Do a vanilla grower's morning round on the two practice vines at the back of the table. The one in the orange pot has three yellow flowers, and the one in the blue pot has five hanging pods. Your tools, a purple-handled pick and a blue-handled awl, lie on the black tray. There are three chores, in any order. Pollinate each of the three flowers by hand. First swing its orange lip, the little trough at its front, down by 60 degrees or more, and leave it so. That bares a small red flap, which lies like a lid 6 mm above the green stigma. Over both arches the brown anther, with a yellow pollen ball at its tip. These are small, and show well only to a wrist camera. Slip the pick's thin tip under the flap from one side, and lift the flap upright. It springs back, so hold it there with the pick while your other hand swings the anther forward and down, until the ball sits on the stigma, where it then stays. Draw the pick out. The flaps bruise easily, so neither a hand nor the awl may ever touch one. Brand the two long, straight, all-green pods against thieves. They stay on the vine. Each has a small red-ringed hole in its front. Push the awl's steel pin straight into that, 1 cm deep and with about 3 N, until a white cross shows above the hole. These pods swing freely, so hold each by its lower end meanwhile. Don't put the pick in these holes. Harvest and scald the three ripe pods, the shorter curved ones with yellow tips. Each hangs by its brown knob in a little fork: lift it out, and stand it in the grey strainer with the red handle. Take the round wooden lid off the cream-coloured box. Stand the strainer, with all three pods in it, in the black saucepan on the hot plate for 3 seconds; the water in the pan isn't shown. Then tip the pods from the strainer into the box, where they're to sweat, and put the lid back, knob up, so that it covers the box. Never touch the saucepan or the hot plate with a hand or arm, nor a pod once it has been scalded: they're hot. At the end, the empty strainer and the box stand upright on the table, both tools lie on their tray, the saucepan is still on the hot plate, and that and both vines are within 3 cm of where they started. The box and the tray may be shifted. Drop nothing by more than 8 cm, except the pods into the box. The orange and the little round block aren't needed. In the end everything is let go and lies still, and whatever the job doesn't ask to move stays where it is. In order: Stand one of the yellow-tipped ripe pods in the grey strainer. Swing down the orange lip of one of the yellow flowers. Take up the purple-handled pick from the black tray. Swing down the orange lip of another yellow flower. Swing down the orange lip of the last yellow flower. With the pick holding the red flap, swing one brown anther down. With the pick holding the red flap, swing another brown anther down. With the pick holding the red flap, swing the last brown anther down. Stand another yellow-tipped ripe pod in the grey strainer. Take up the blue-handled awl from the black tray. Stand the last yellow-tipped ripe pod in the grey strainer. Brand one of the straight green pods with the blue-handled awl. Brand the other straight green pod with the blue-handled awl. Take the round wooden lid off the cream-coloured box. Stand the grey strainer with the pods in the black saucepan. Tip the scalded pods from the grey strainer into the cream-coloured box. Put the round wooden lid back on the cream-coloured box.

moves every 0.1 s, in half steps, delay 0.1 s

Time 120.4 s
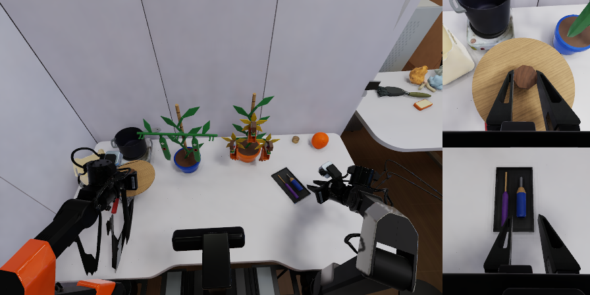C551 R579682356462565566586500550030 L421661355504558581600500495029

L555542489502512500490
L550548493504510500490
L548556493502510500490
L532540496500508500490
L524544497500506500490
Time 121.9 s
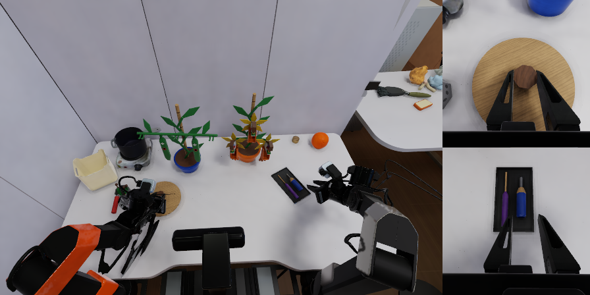C551 R579682356462565566586500550030 L439693351514558580598500482029

L500508502
L500508504
L498512504
L498512502
L500504504
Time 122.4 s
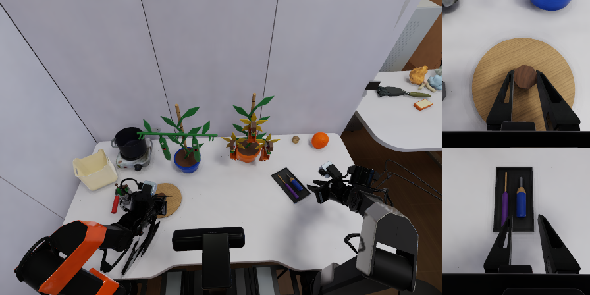C551 R579682356462565566586500550030 L439696351514558580598500482029

hold
L498498502
L498498502
hold
L498498502
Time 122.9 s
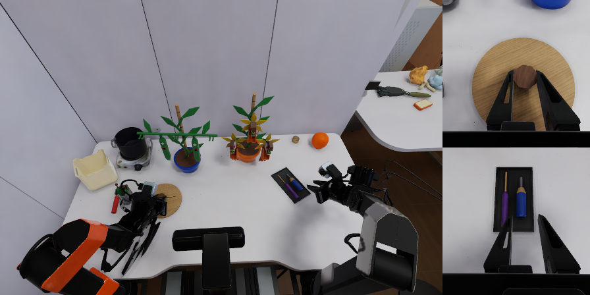C551 R579682356462565566586500550030 L439696351514558581598500482029

hold
hold
L500498502500500500519
L500498502500502500519
L500498500500502500514
hold
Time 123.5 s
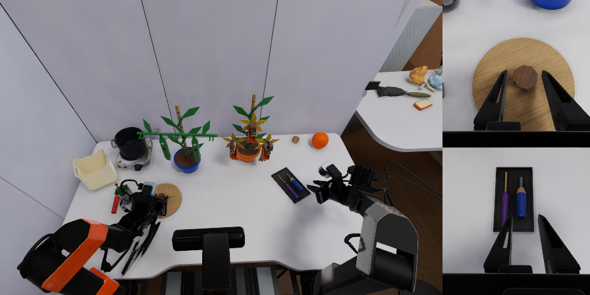C551 R579682356462565566586500550030 L439696351514557581598500483046

hold
hold
hold
L496460492
L495420484
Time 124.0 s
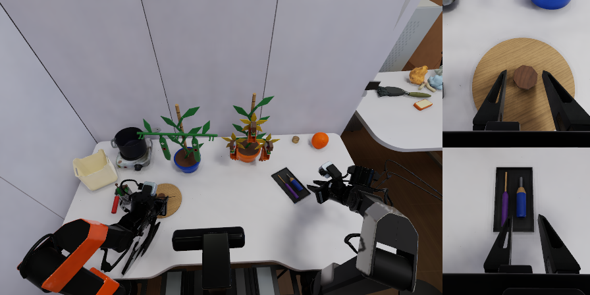C551 R579682356462565566586500550030 L438696350514560579598501482047

L481388485506500496500
L467390486506500496500
L445410481504496498500
L437416481506494498500
L433438474508488498500
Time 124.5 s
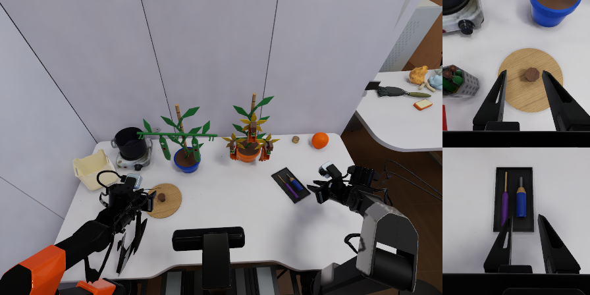C551 R579682356462565566586500550030 L431676346515558580598500482047

L433454470508482498500
L453476475506488500500
L453486473508484500494
L450494469510480499494
L450500467510480499495
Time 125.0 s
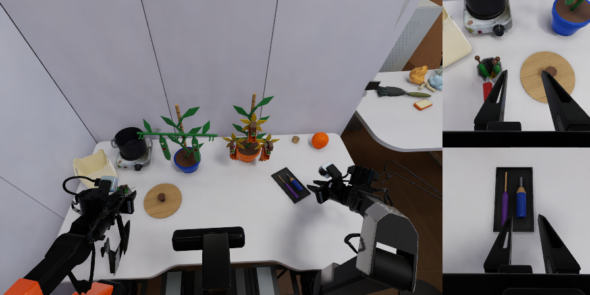C551 R579682356462565566586500550030 L417667340505553585600500493043

L469500480506488500500
L475502485504490500495
L475502485504490500495
L475502483504490500500
L479500485504492500500
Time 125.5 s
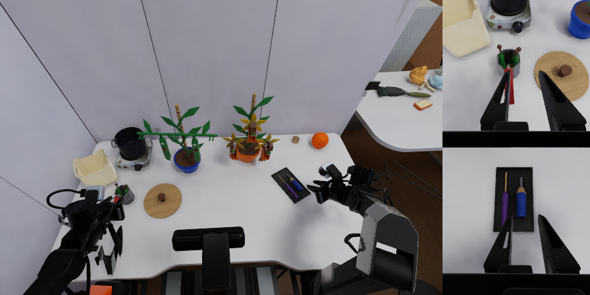C551 R579682356462565566586500550030 L409667335496549587600500504037

L485500489504492500500
L484502491504494500500
L486502491504494500500
L485502489502494500500
L487500489502494500500
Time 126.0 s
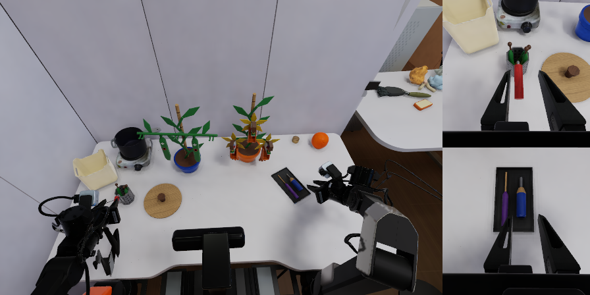C551 R579682356462565566586500550030 L405667332492546588600500510037

L490500493
L496504498
L500504498
hold
hold
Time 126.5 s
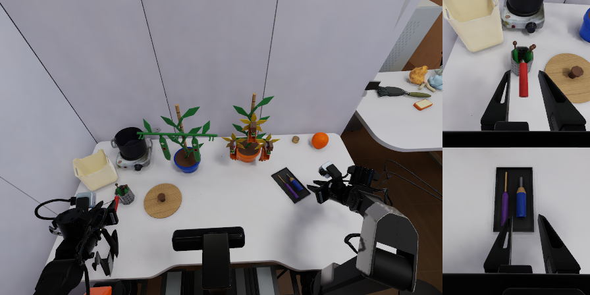C551 R579682356462565566586500550030 L404667331489546588599500512037

hold
L500522506
L501544514
L501556514
L501556510
L500544504
L500536502
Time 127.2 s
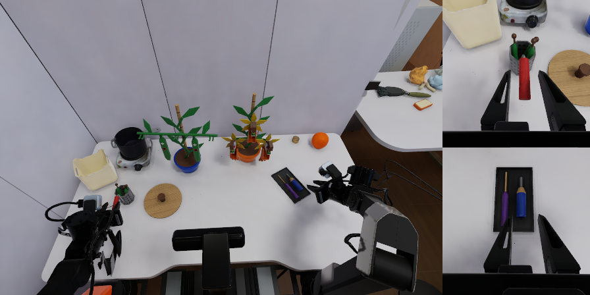C551 R579682356462565566586500550030 L404677334489545589599500512037

L500522500
L500510500
L500502500500500500463
L500500502500500500463
L502500500500500500477
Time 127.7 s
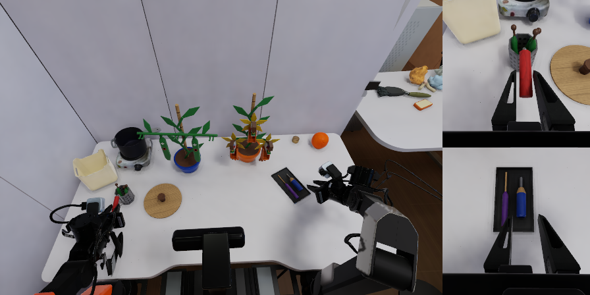C551 R579682356462565566586500550030 L404680334490545588599500512015

L500500500500500500486
L500500500500500500486
L500500500500500500486
L500470502
L500440504
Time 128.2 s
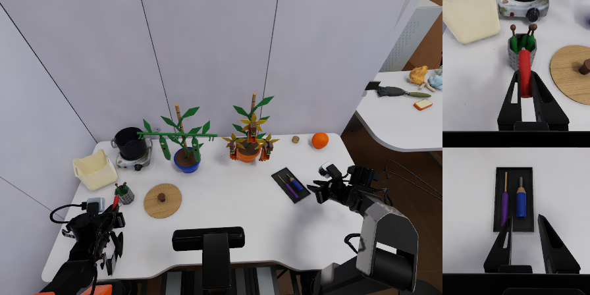C551 R579682356462565566586500550030 L404679334490547588599500512015

L499408518
L496382534508502500490
L498374544508502500490
L498376546506502500490
L497384548506502500490
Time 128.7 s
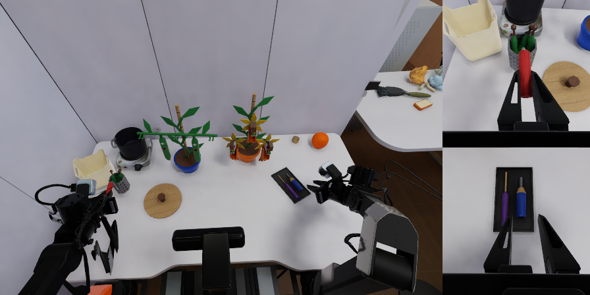C551 R579682356462565566586500550030 L404658340491548587599500511015

L495388552506502500490
L495414560506504500490
L494434568506504500490
L495462552
L495478556
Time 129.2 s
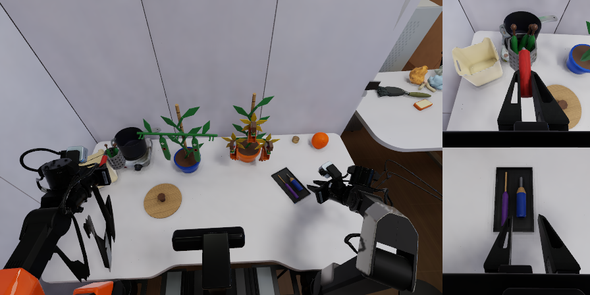C551 R579682356462565566586500550030 L403642352492547588600500509015

L494486566
L494486574
L494490576
L494490576504504500490
L494488572506504500490
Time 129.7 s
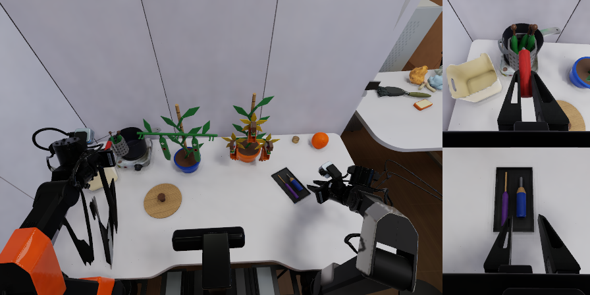C551 R579682356462565566586500550030 L402642369493548588600500508015

L495488548
L496488538
L496484536
L496484538
L498488532
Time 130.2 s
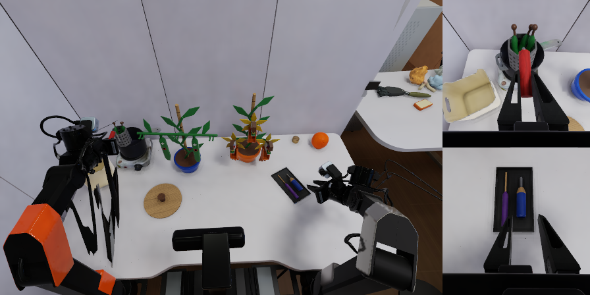C551 R579682356462565566586500550030 L401642379494547588600500507015

L499488526
L499486520
L499484518
L497486516
L497488516
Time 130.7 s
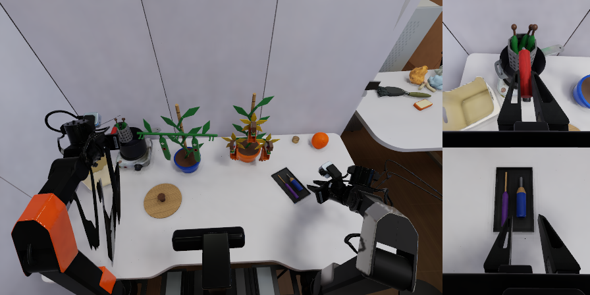C551 R579682356462565566586500550030 L400643384494547588600500507015

L499488516
L499486510
L500486504
L500486500
L502486500
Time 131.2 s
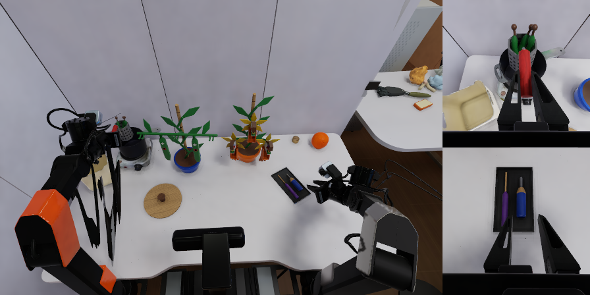C551 R579682356462565566586500550030 L400643386494547588600500507015

L500486500
L500486500
L502488500
L500490500
L500492500
L500496500
hold
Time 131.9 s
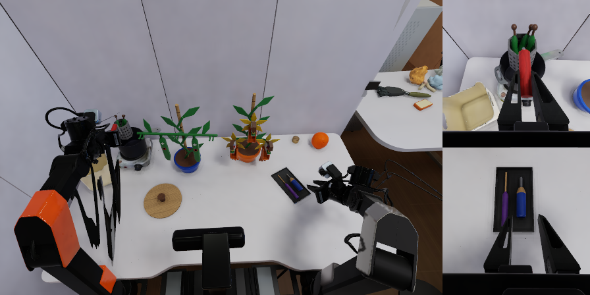C551 R579682356462565566586500550030 L400641386494546589600500507015

hold
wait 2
L500532500
L500562500
L500568498
L500568498494502500490
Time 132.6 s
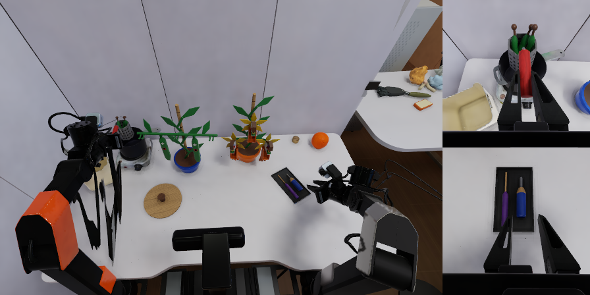C551 R579682356462565566586500550030 L401647386494544589600500507015

L498554500
L498552498
L498550498
L500530498
L498524500
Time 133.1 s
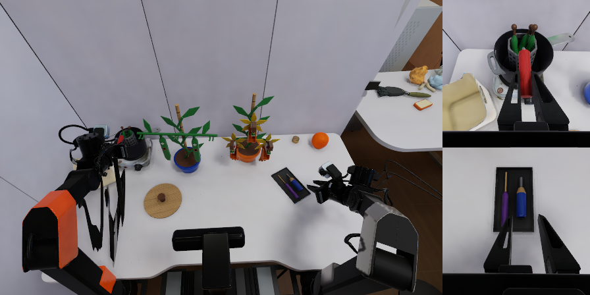C551 R579682356462565566586500550030 L401659386495546589600500506015

L498522500
L498524500
L500526500
L500524500
L498522500
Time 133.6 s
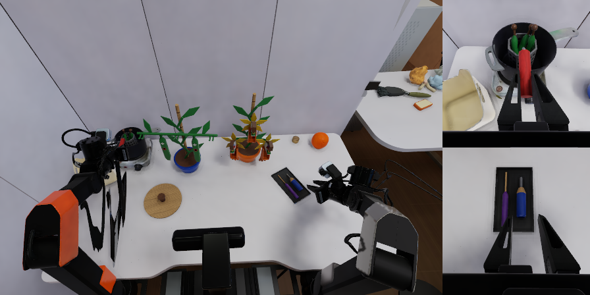C551 R579682356462565566586500550030 L401662386495545589600500506015

L498522500
L498520500
L500514500
L500508500
L500506500498500500514
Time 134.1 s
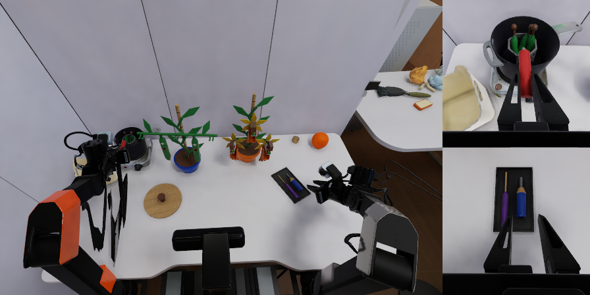C551 R579682356462565566586500550030 L401665386495546589600500506015

L500506500498500500513
L500506500498500500511
L500506500
L498506500
L500504500
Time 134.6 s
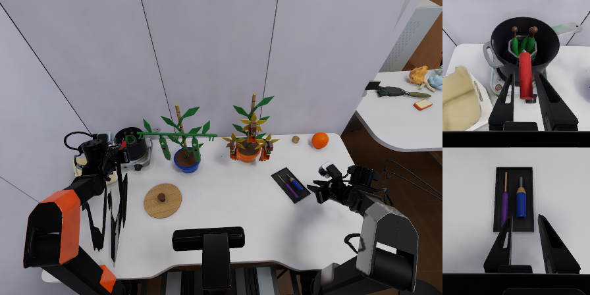C551 R579682356462565566586500550030 L401665386495546589600500506027

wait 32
L500500500500500500473
L500500500500500500473
L500500500500500500485
L498500500500500500486
L500500500500500500486
L500460500
L500420500
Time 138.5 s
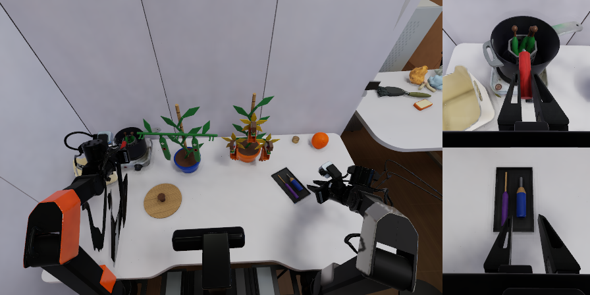C551 R579682356462565566586500550030 L401664386495547588600500506015

L500390502
L498370504510500501490
L494390496512496495490
L489414487513494489490
L479454473511492477490
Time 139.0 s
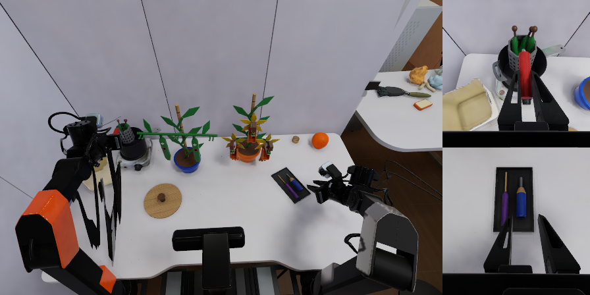C551 R579682356462565566586500550030 L400643385495547588600496508015

L472476464514488469490
L466492458516486469490
L466502456514486467490
L464504454514486467490
L466500454516486467490
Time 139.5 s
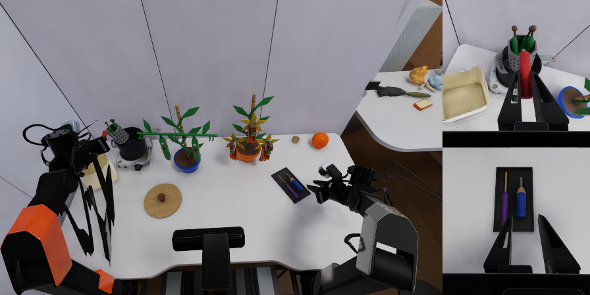C551 R579682356462565566586500550030 L393642376498539592592465517015

L466500456516486467490
L466502456516486467490
L468504460514486467490
L472504464512486467490
L477506473512488467490
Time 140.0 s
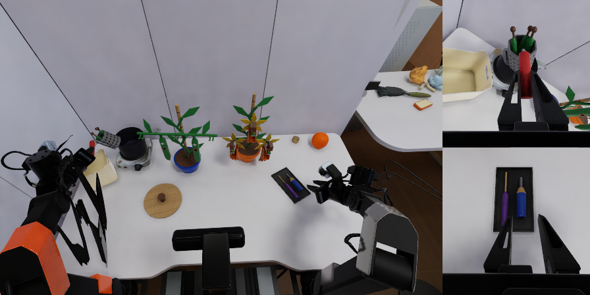C551 R579682356462565566586500550030 L385644367497530595573436522015

L479506479514490467490
L483508485514490465490
L485512487512490465490
L488514491510492466490
L488514493510492466490
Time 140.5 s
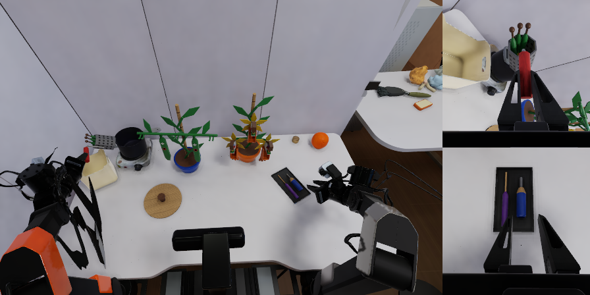C551 R579682356462565566586500550030 L382647364497523597549416522015

L488514495510492464490
L490516497510492464490
L490516497510492464490
L492516498510494464490
L492516498508494464490
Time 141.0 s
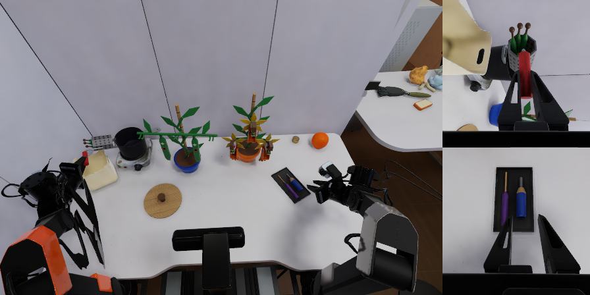C551 R579682356462565566586500550030 L379652363497517599513402517015

L494516498508494464490
L494516498508494464490
L494516498508494464490
L496516498508494464490
L496514498508496464490
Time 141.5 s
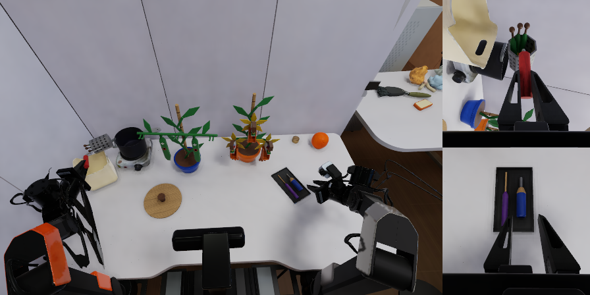C551 R579682356462565566586500550030 L377656363496513599481403512015

L498512498506496464490
L496512498506496464490
L496508496508496464490
L496508496506496464490
L496508498506496464490
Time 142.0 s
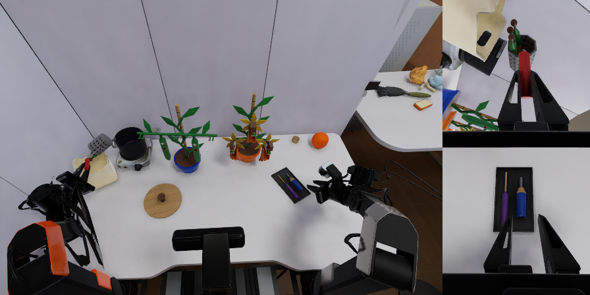C551 R579682356462565566586500550030 L377660363496510599449414507015

L496504498506496464490
L494504496506496464490
L494502496504498462490
L496502498504498462490
L494500498504496464490
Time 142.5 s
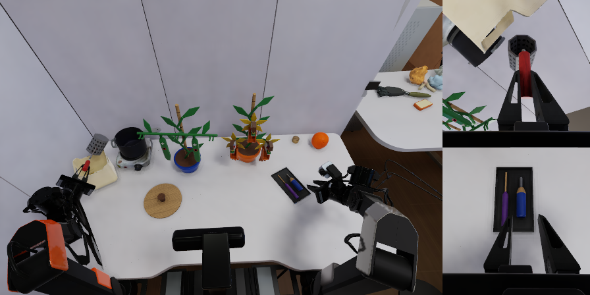C551 R579682356462565566586500550030 L376661363496508600422437502015

L494498496506496464490
L494498496504496464490
L498498498503498480490
hold
hold
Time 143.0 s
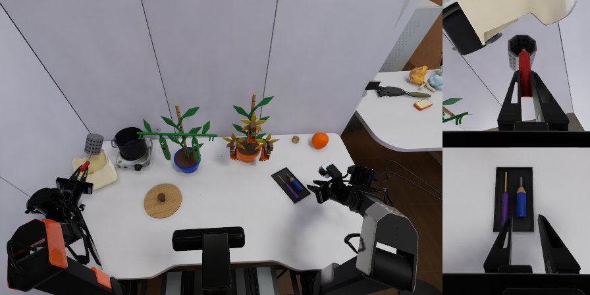C551 R579682356462565566586500550030 L374662362495507600408460499015

L502496498
L500496498
hold
hold
hold
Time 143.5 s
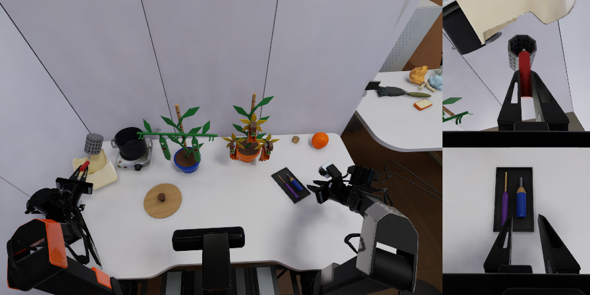C551 R579682356462565566586500550030 L374662362495507600409460499015

hold
L502494498499502516490
L506490498496504532490
L506486496496504538490
L506478498498504538490
L506476500498504538490
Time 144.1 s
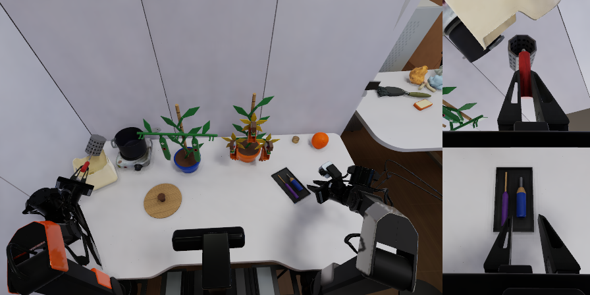C551 R579682356462565566586500550030 L375661361496509599421439503015

L506478500496504538490
L508478498496504538490
L506478498498504538490
L506478500498504538490
L508478500496504538490
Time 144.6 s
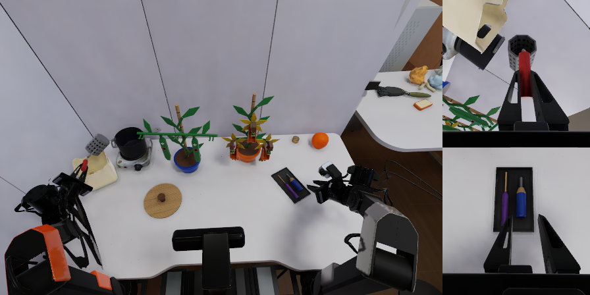C551 R579682356462565566586500550030 L376658361497512599446416508015

L508478500496506538490
L508476500496506538490
L508478500496506538490
L510476501496508538490
L508476500494508538490
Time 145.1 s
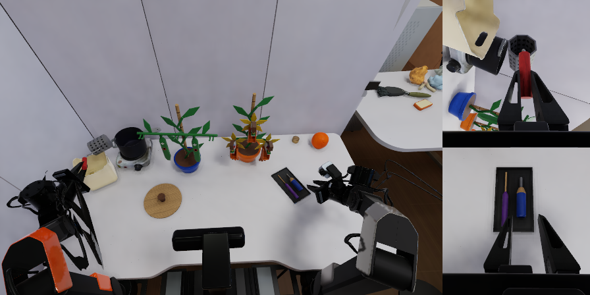C551 R579682356462565566586500550030 L378655361497516599475404515015

L508476500494508536490
L510474501494508536490
L510476501492508536490
L510474503492510536490
L510474503492510536490
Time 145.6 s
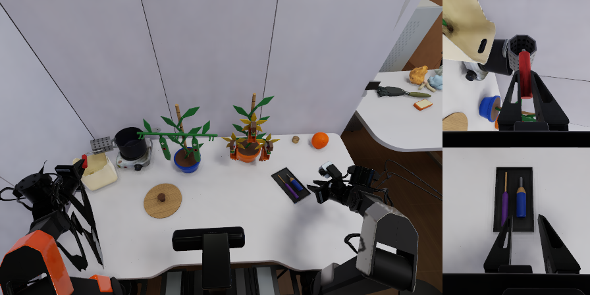C551 R579682356462565566586500550030 L380651360499523597508403523015

L510474503492510538490
L512472501490512538490
L512472503490512536490
L510472503492510536490
L510474503492510536490
